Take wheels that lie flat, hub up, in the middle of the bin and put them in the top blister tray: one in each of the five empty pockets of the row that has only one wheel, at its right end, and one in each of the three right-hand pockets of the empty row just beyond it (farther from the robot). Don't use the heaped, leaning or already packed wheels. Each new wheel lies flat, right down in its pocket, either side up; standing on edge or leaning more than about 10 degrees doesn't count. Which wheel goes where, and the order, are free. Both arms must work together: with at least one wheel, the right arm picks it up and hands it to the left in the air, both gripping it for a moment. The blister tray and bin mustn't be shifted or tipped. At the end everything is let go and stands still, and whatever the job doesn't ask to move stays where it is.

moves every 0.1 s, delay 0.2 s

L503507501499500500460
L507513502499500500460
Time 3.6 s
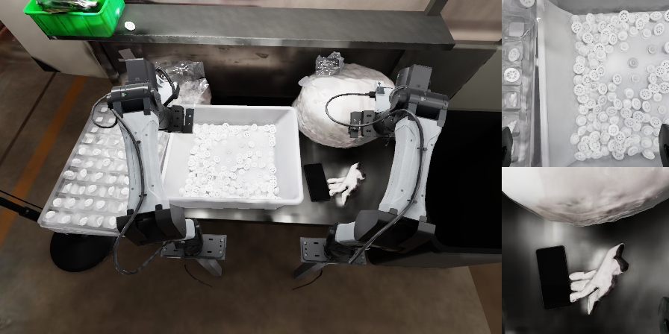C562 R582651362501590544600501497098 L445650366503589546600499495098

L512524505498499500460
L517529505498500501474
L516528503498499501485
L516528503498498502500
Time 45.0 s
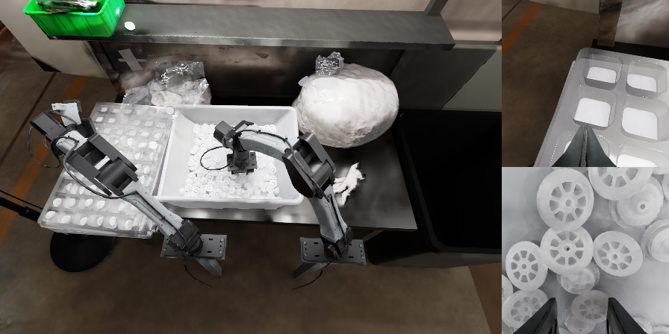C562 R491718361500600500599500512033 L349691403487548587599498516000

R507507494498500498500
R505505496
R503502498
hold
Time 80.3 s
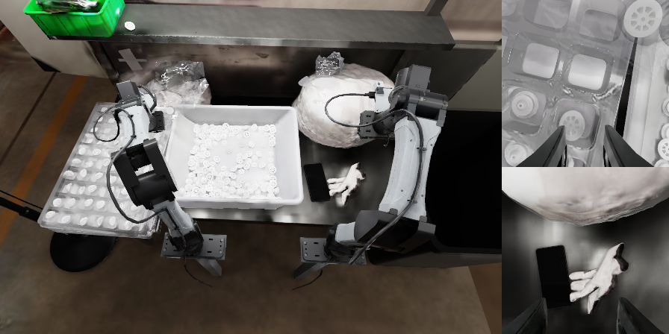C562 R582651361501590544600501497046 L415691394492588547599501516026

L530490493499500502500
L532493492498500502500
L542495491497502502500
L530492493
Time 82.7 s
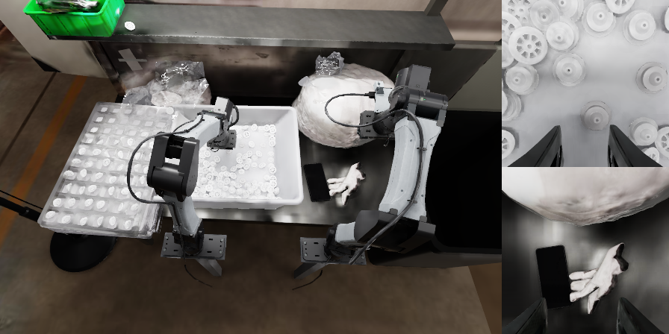C562 R582651361501590544600501497046 L475713388504595530600497496032

L505508498501498503500
L503506498501499503500
L502506499501499503500
L501507499501499503500
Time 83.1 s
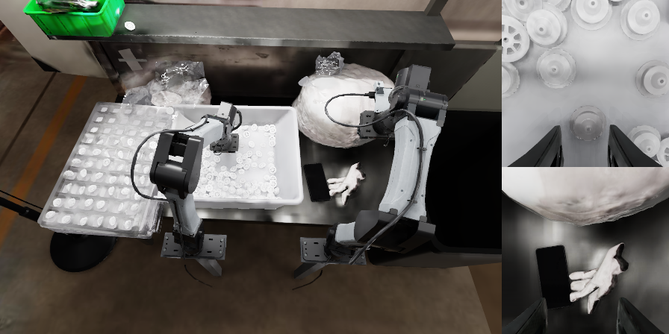C562 R582651361501590544600501497046 L477718388504596529600497496032

L501508499501499503500
L501507499501499503500
L501504499501499503500
L501501499501499503500
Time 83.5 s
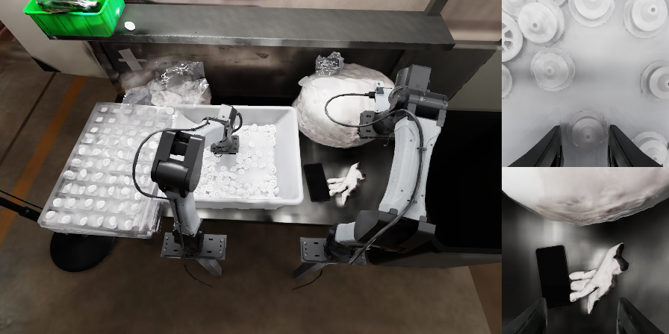C562 R582651361501590544600501497046 L477720388504596529600497496032

L501498499501499503500
L501498500501499503500
L501498500501499503500
L501498500
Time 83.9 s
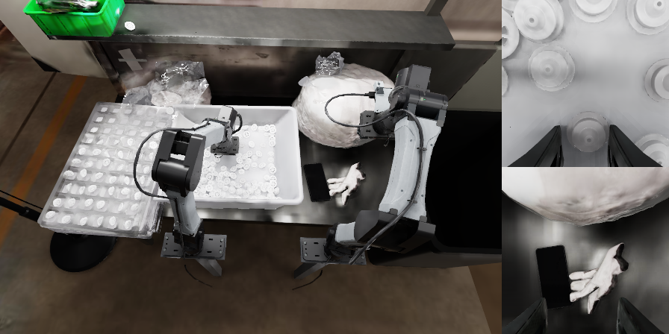C562 R582651361501590544600501497046 L477722388504596529600497497032

L500498501
L500498501
hold
L501498501
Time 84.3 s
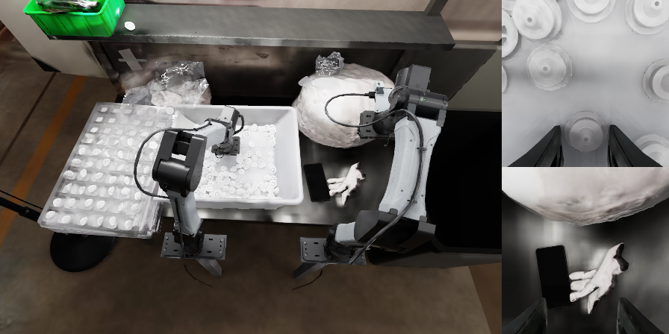C562 R582651361501590544600501497046 L477721388502596530600499497032

L501498501
L501498502
L501498502
L501497502
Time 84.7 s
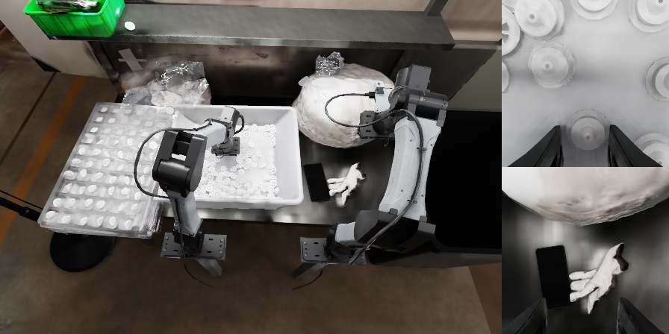C562 R582651361501590544600501497046 L477722387501596529600500498032

L501495502
L501495502
L501496503
L501496503
L501496503
L501497502501500499495
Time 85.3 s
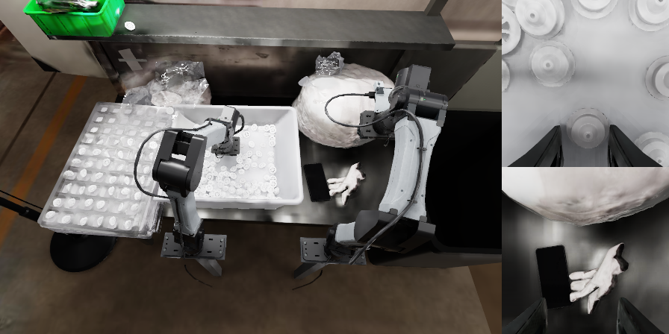C562 R582651361501590544600501497046 L477721387501596529600500498032

L501498501501500500495
L501498500501500500492
L501498500501500500492
L500498500501500500492
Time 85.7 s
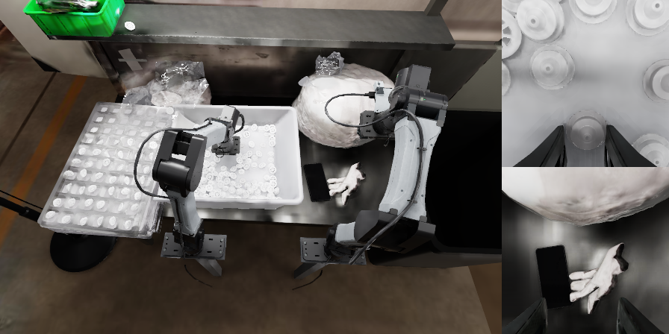C562 R582651361501590544600501497046 L477721388501596529600500498027

L500499500501500500492
L500499500501500500492
L500499500501500500495
L500499500501500500495
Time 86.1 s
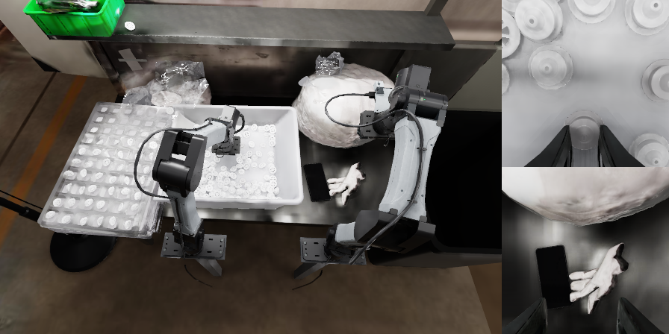C562 R582651361501590544600501497046 L477721388501596529600500497020

L500499500500500500506
hold
hold
hold
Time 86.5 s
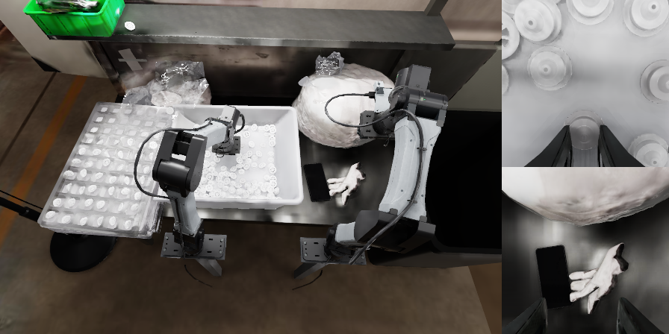C562 R582651361501590544600501497046 L477721388501596529600500497020

L500491501503500499500
L500484503505500498500
L498470505509500497500
L495464506512500496500
L474463505509499498500
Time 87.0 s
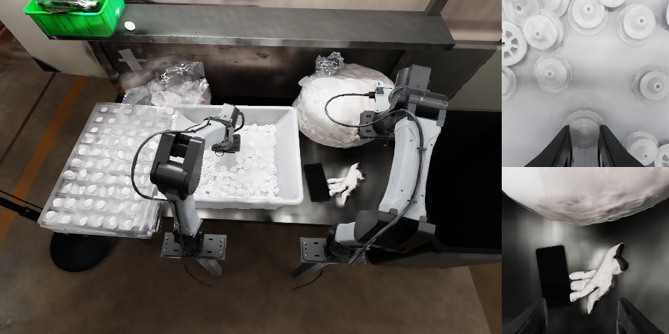C562 R582651361501590544600501497046 L478716389502594534600498497020

L454467504504498500500
L446478502
L453481504
L462479507501503499500
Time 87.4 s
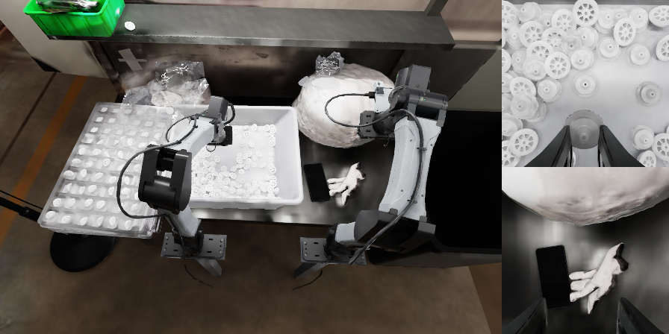C562 R582651361501590544600501497046 L469703390502590544600498501020

L475483506502504499500
L474483506502503499500
L470483505501503498500
L461481507
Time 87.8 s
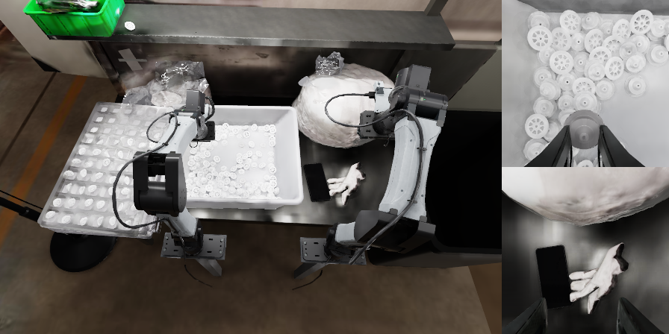C562 R582651361501590544600501497046 L456698391500590544600499503020

L472484507502502498500
L473486506502503499500
L469488505501503498500
L460486507
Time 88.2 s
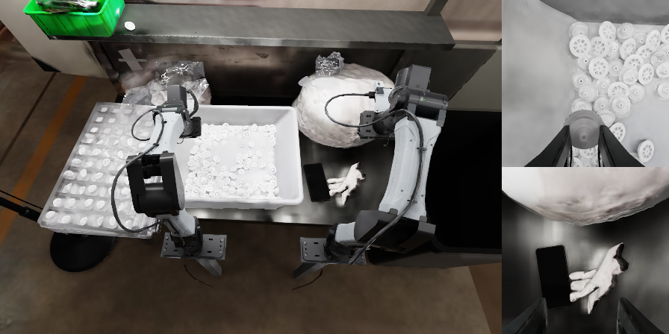C562 R582651361501590544600501497046 L445694391499590544600499505020

L470490507501503499500
L471497507500503498500
L468502506498503498500
L459501507499502498500
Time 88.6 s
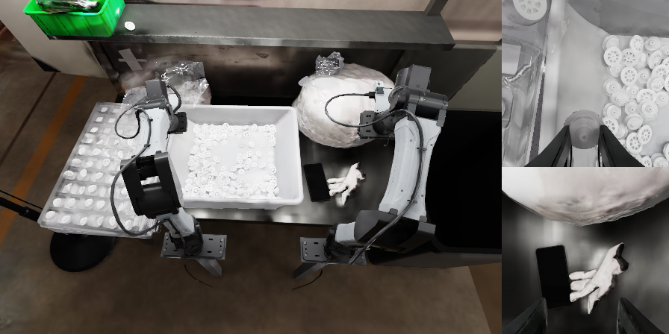C562 R582651361501590544600501497046 L434688392497588547600500506020

L469501507499503498500
L470503507499503497500
L467505507499503497500
L458505508500502497500
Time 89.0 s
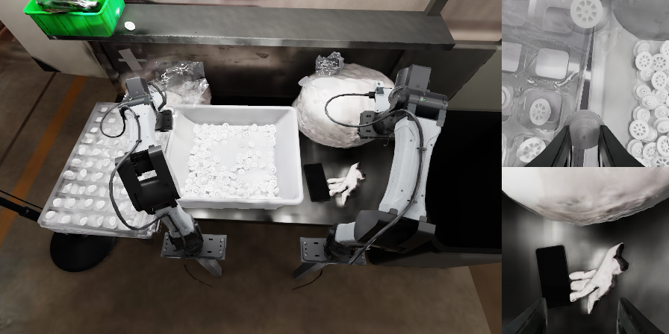C562 R582651361501590544600501497046 L422686393496588547600500508020

L469506506500502497500
L469506507500503497500
L467507507500503497500
L457508508500502497500
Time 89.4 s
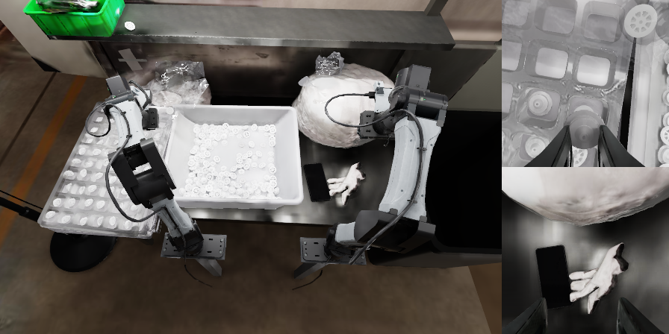C562 R582651361501590544600501497046 L410686394495588547600501509020

L468510505500502497500
L469509507500502497500
L466508508500502497500
L457508508501502497500
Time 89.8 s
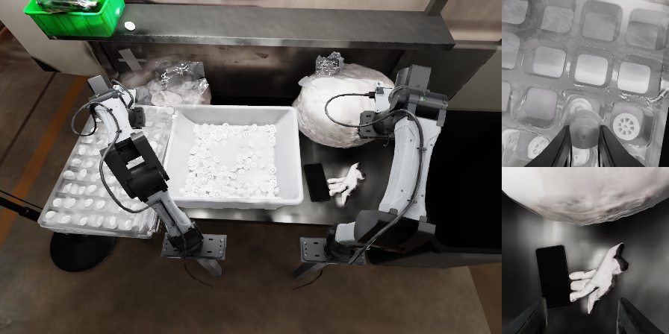C562 R582651361501590544600501497046 L399686395494588547599501510020

L466511505500502497500
L467511505500502497500
L465510507501502497500
L457510507502501497500
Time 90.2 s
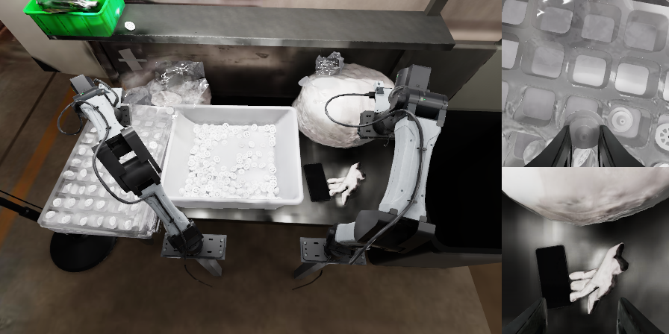C562 R582651361501590544600501497046 L387686396493588547599501512020

L466512504501501496500
L467515504500502496500
L468516505501502496500
L465517505502502497500
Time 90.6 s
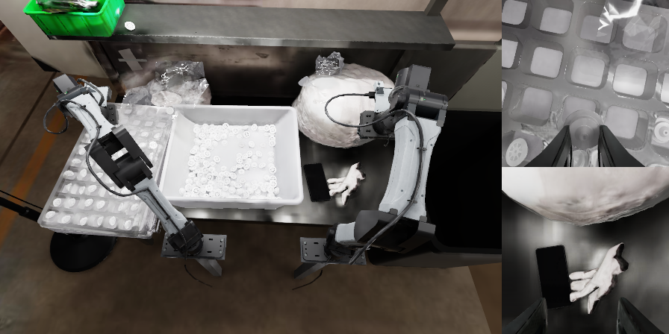C562 R582651361501590544600501497046 L375686397492587548599502513020

L474518501501501496500
L482521500500502496500
L488523500500502496500
L489525500500502496500
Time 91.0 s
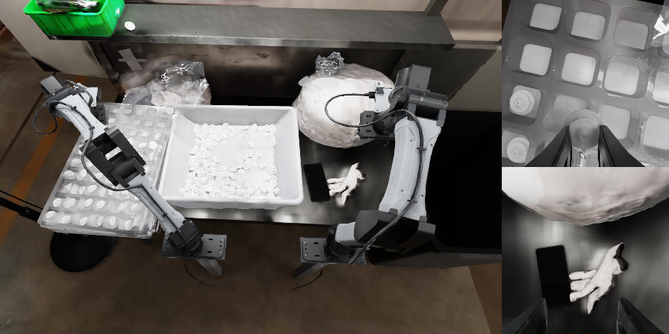C562 R582651361501590544600501497046 L366687398491587549599502514020

L489526499500502496500
L491524499501502496500
L492524499501502495500
L495526498500502495500
